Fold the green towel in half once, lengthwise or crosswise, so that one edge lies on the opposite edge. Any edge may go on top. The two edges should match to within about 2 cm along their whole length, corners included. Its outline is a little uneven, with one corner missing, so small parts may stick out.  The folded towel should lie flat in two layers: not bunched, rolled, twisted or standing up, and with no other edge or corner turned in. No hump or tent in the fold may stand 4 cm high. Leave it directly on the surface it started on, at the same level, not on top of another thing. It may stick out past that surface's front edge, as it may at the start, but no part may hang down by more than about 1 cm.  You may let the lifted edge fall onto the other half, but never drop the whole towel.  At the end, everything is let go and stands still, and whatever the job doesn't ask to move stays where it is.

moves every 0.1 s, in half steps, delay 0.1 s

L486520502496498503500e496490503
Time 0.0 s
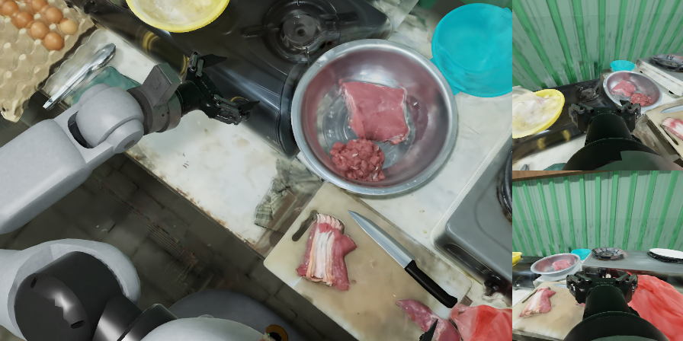C574 R597767258548525584587500450102e515715123 L507768369566558547559499419102e384718278

L442572510484494514500e483462518
L378634520472486527500e473426537
L319670528465478538500e473400553
L276680530464474544500e482388570
L255662536468472546500e499390585
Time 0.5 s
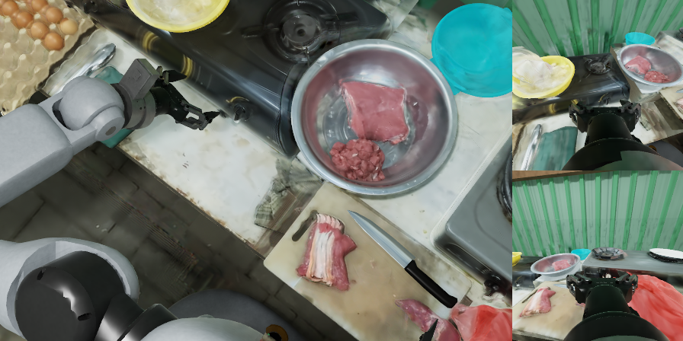C574 R597767258548525584587500450102e515715123 L481795371549579538567494426102e381704287

L257632534472472547500e514406589
L287594536480474542500e525428584
L334562532488480533500e527452568
L396534522493488519500e520474543
L454512514499496508500e508490517
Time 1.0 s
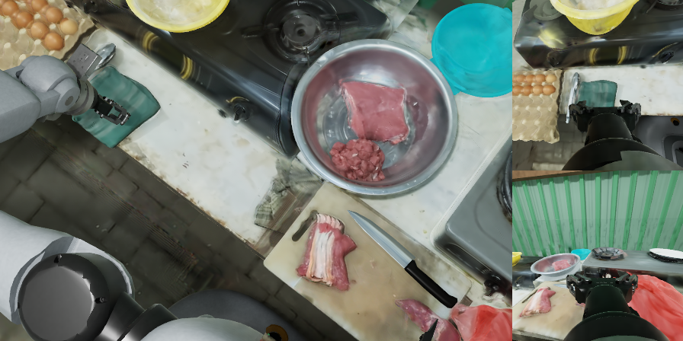C574 R597767258548525584587500450102e515715123 L432822378513596526581505442102e384684306

L487502506
hold
hold
hold
L487508524496500497460
L471516549493500495460
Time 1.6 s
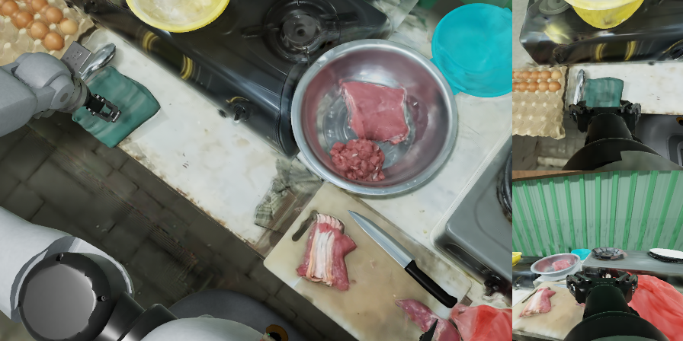C574 R597767258548525584587500450102e515715123 L428823379511596525582505443097e386683309

L463514551496498497460
L457520549496496497460
L461530547493498495461
L457524547494500499473
L460530531496500501488
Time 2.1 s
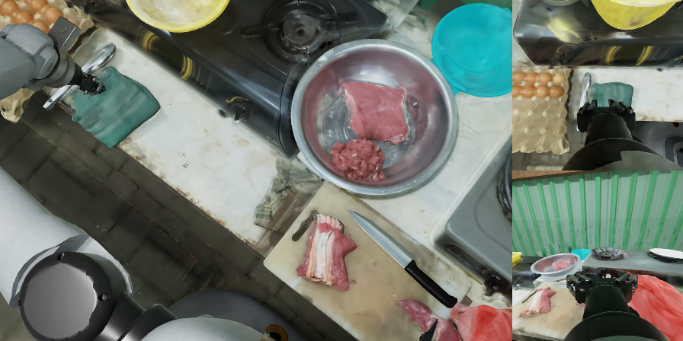C574 R597767258548525584587500450102e515715123 L423828391518596520582496443029e398680325

L469536518496500499500
L476532513
L476526511498500502500e557516540
L485520508e554516535
L485514508498502502500
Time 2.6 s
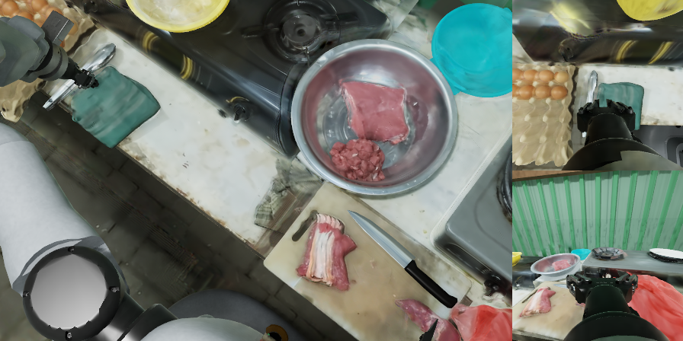C574 R597767258548525584587500450102e515715123 L420835395520597517582493444022e413683338

L486514502
L492514503
L500514502e530512516
L500514502e534512517
L492512499
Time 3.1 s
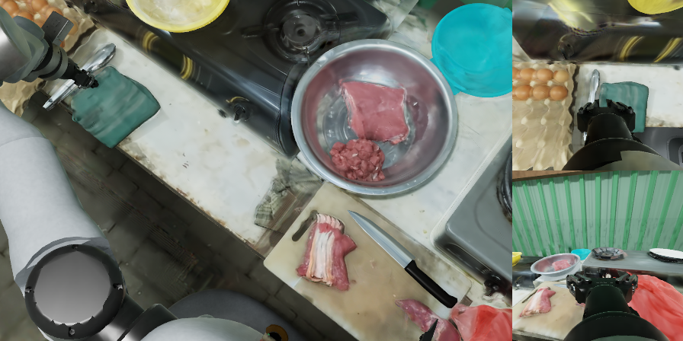C574 R597767258548525584587500450102e515715123 L419839396520597516582492444022e420686342

L490506499
L490504497
L491502495
L491502495
L493504495
L493504495
L491504495
L491504495
L491502495
L491502495
L493504495
L493504495
L491504495
L491504495500498502478
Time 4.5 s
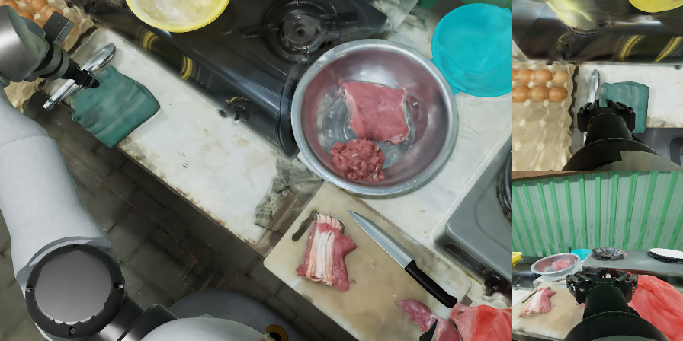C574 R597767258548525584587500450102e515715123 L419840397521597516582492443022e422687343

L493502495500498502478
L491504495497500504487
L493504493498500502490
L493502493498500502490
L495502493500500502490
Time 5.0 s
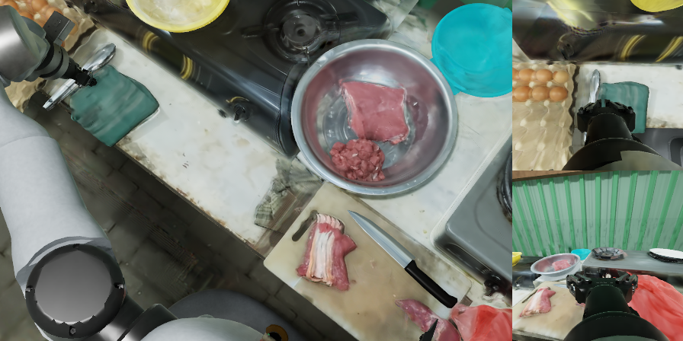C574 R597767258548525584587500450102e515715123 L418840397520597516582493443011e423688343

L495502493
L495502493
L495502493
L495502493
L495502493
L495502495
L495502495
L495502493
L495502493
L495502495
L495502495
L495502493
L495502493
L495490493508498515490
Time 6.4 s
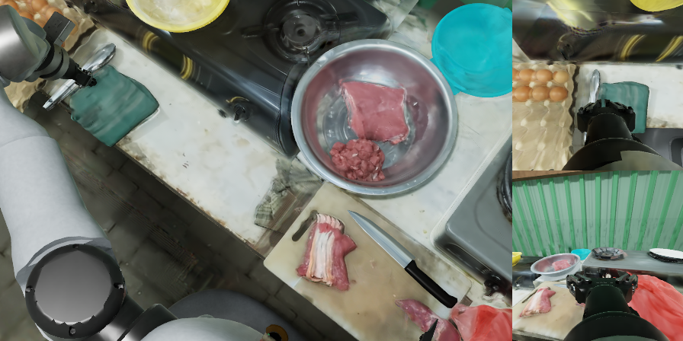C574 R597767258548525584587500450102e515715123 L418840397520597517582493443011e422686343

L495480493516498528490
L519476482519500527490
L528474484519500527490
L531472480519500527490
L533468478519500527490
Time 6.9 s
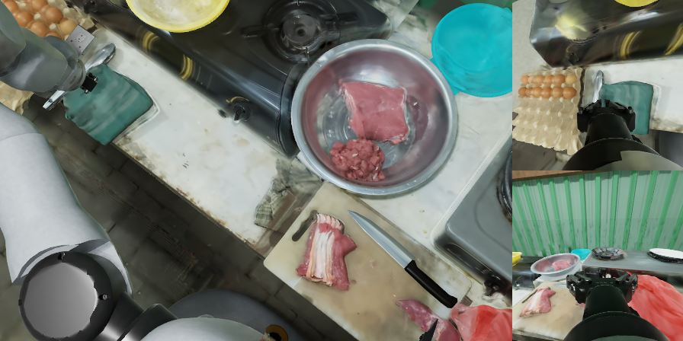C574 R597767258548525584587500450102e515715123 L416834397493594533580525446011e421676343

L542464475521502527490
L546462472520502529490
L559468464518500529490
L568472461519500527490
L548488470510502515490
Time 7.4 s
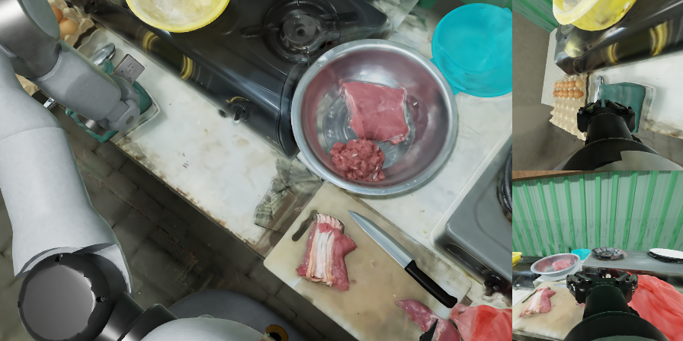C574 R597767258548525584587500450102e515715123 L425824392468579551568557455011e432674347

L546504470510502515490
L548506470519500527490
L556512473510502515490
L543526480
L530530484
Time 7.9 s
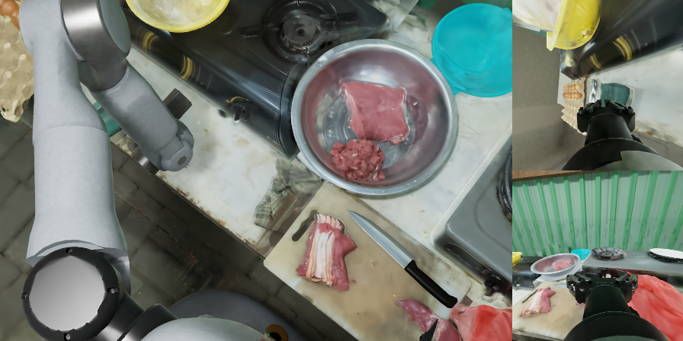C574 R597767258548525584587500450102e515715123 L436825384456568559558571460011e451684352

L532524490e554522501
L527518492e554516501
L527518494
L530518490
L525512493
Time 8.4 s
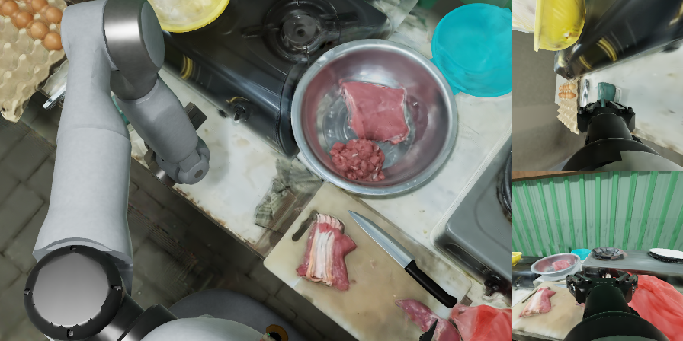C574 R597767258548525584587500450102e515715123 L443831380456568559557572460010e462690352

L523508495e543508498
L521506495e547504496
L518502498
L516502500
L514504498
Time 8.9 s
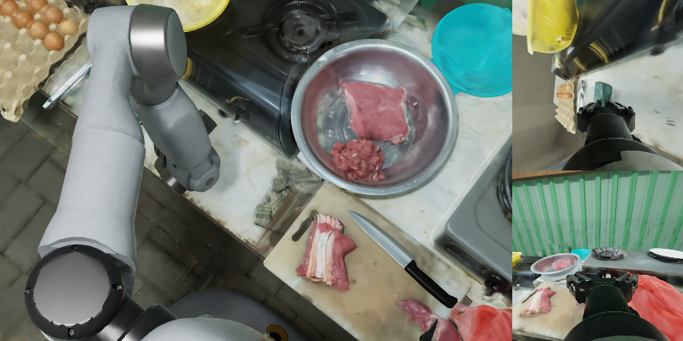C574 R597767258548525584587500450102e515715123 L447833377456568559557572460010e470693351

L516504498e535504495
L514502498e539502495
L513498506
L505498507
L503498506
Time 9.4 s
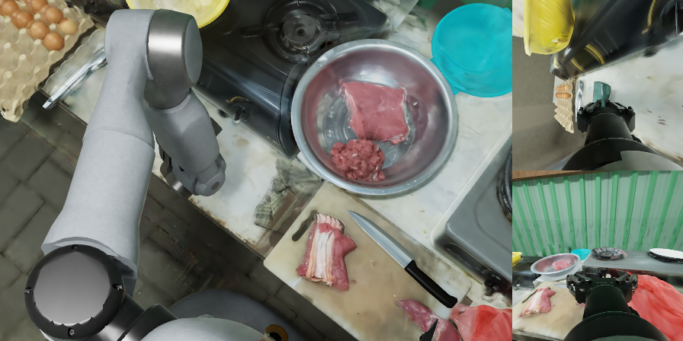C574 R597767258548525584587500450102e515715123 L450834376456568559557572460010e475694351

L505498507
L505498507
L503498506
L503498504
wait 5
L507500495498500498518
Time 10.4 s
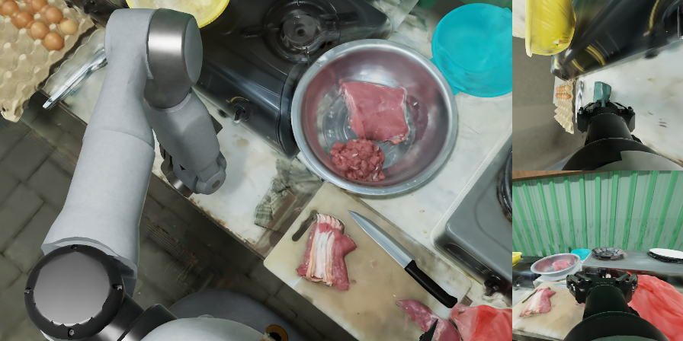C574 R597767258548525584587500450102e515715123 L450834377456568559558572461010e475693351

L511500491497500496518
L518494484491500489515
L521488479486500482505e479450509
L520470468481500475500e456422510
L518456458480500471500
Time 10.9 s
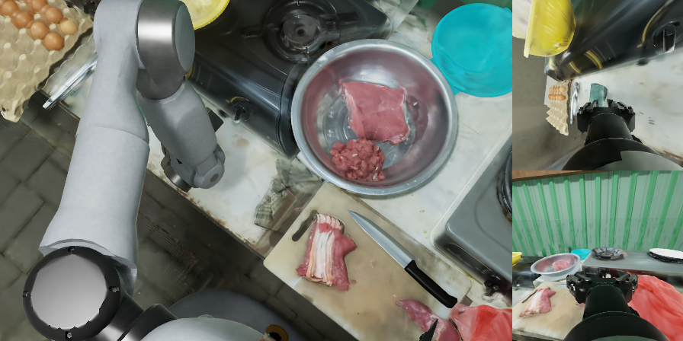C574 R597767258548525584587500450102e515715123 L455832375465576554565562456027e470685352

L496438437478498471500
L481426419476498470500
L457430403476500470500
L447440400477500473500
L461468432486496486500
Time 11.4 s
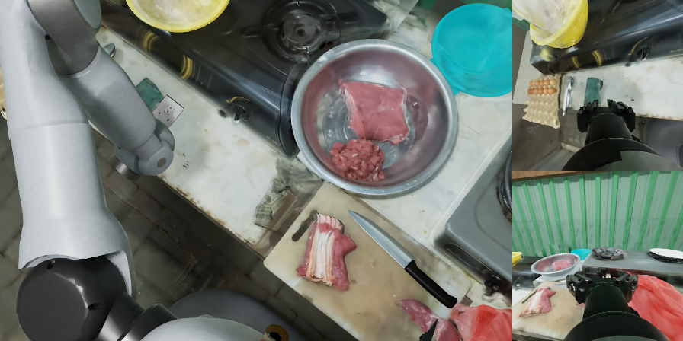C574 R597767258548525584587500450102e515715123 L452816359489591539578533446027e445660349

L489490474e475488489
L505500495
L501502494
L501500496
L499500494
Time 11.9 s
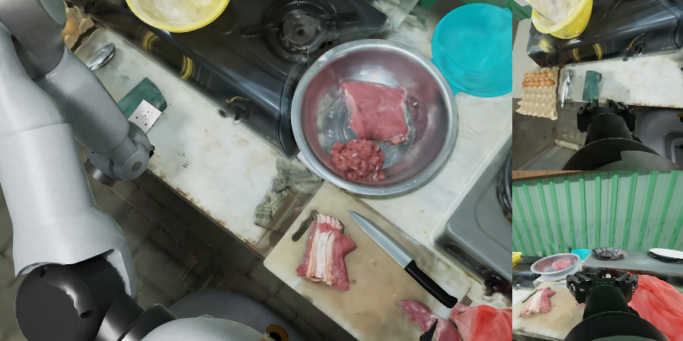C574 R597767258548525584587500450102e515715123 L449813354492593535580527446027e438654346

L499500496
hold
hold
hold
hold
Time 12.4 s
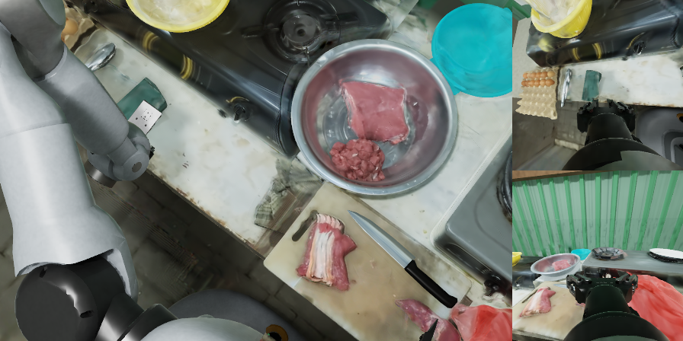C574 R597767258548525584587500450102e515715123 L449813354492593535580527446027e438654346

hold
hold
hold
hold
hold
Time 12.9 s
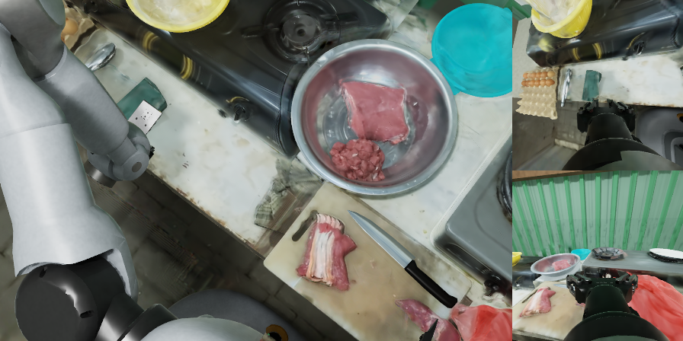C574 R597767258548525584587500450102e515715123 L449813354492593535580527446027e437654346

hold
hold
hold
hold
hold
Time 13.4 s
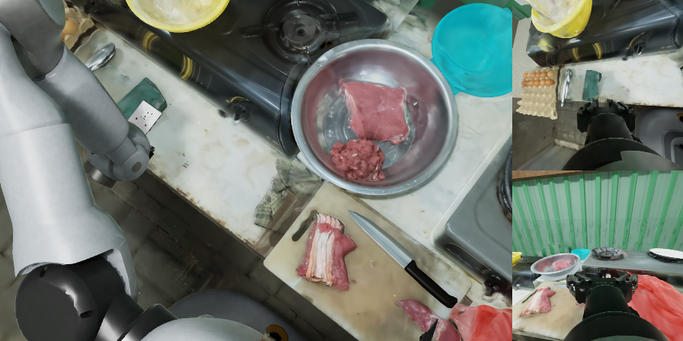C574 R597767258548525584587500450102e515715123 L449813354492593535580527446027e437654346

done
